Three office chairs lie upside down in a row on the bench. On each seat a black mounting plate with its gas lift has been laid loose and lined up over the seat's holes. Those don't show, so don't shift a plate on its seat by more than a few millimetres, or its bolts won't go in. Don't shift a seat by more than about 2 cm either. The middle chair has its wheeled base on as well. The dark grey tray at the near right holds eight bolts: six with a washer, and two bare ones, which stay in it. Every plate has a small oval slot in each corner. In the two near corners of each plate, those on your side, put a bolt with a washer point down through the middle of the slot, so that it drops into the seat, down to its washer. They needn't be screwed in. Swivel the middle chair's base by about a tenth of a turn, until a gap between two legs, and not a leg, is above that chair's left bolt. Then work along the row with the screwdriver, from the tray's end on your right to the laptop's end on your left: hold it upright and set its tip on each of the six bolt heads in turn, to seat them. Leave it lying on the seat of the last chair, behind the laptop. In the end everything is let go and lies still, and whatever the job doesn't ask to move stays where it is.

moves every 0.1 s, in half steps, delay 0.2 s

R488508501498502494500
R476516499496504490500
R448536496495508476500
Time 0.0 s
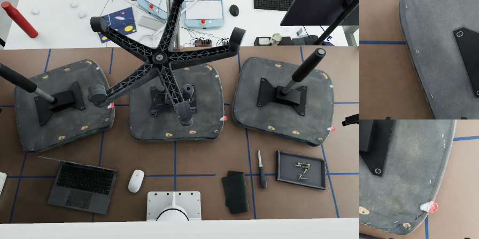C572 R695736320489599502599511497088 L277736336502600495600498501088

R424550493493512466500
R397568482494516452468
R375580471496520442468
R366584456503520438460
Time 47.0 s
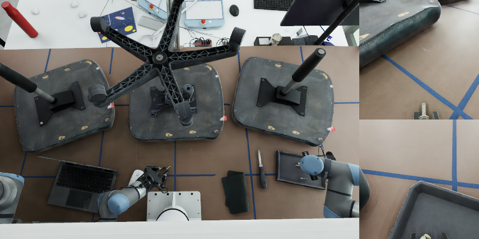C572 R667779279550586508517500401035 L482781275556567549566500425021

R504508502 L504506508
R500504502500500500465 L502502506502500500479
R498502502500500500465 L502500504502500500479
R498502502500500500465 L502500504502500500479
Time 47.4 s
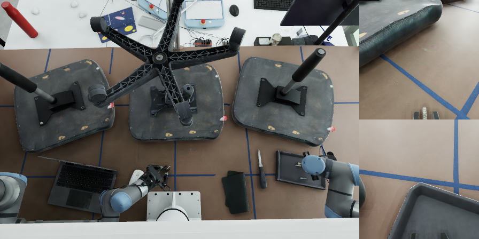C572 R669781279549587508517500401035 L483782276555567549566500425021

hold
R500500500500500500473 L500498502500500500487
R500500500500500500473 L500498502500500500487
R500500500500500500473 L498498500500500500487
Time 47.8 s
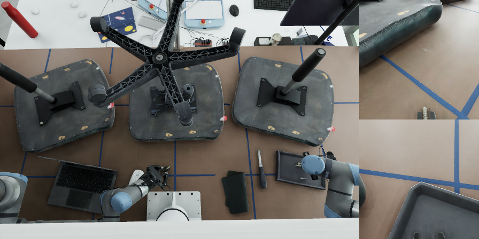C572 R669781279549587508517500401028 L483782276555567549566500425013

L500500500
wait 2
R500494500 L500496498
R500490500 L500490498
R502482498500494500490 L496472496
R506474498500486500490 L494454496
R518476493500464500490 L478428501494498506490
R526482491500442500490 L462406506490498510490
R534490489500420500490 L429392525483494519490
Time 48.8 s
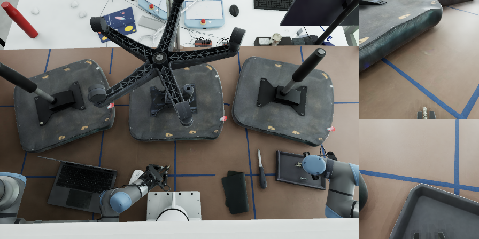C572 R669779279549587510520500402028 L483779276555567549566500425013

R539496486500406500490 L400384542475494527490
R541500486500404500490 L369390566467492531490
R539502486500406500490 L345400581461494536490
R530508491500426500490 L328418597459496532490
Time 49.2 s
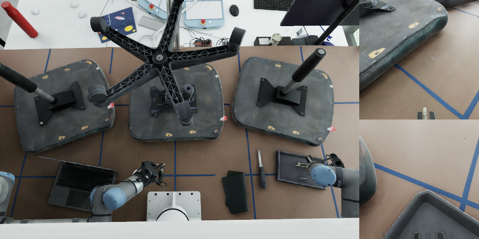C572 R672778277544587523547500412028 L476768279550573546567500426013

R522512493500446500490 L316434606457498530490
R514514497500468502490 L311450612457500524490
R508514500500482500490 L307464616457502520490
R506510500500492500490 L305476618457502518490
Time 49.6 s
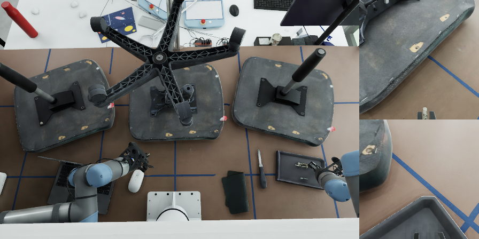C572 R676779276535587536573500431028 L457757290538586534569498427013

R504506500 L305484620457504516490
L303492622457504520490
L303494624457502522490
R498500500500498502514 L305492630457502530490
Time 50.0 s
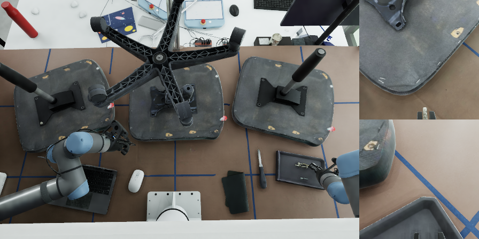C572 R677780276533587538576500435028 L434754305531594517568491427013

L309492634455500536490
R498498500500500500508 L316488642454500544490
R500494498500500500508 L322484648454500552490
R502482498500500500505 L328472651452502558490
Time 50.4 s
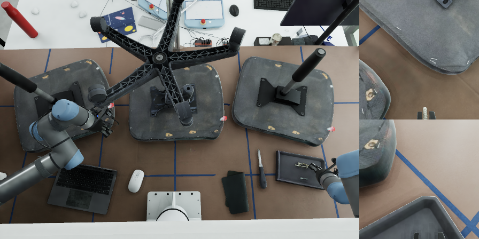C572 R677781276532587538577500436029 L410754320519598500569487428013

R500472496500500500494 L334462655451502564490
R498460496500502498500 L342458643453504566490
R496454496500506498500 L349454632453504568490
R494458498502524494500 L372474605460504558490
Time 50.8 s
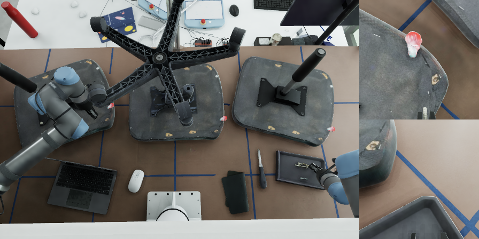C572 R677779276532587538577500436035 L389752339495598481571490430013

R490466502502542490500 L393494581466504549490
R488476506501564486494 L424520551475502535490
R484486511501580482494 L449544530485502523490
R481492513501592480492 L471546515491500512490
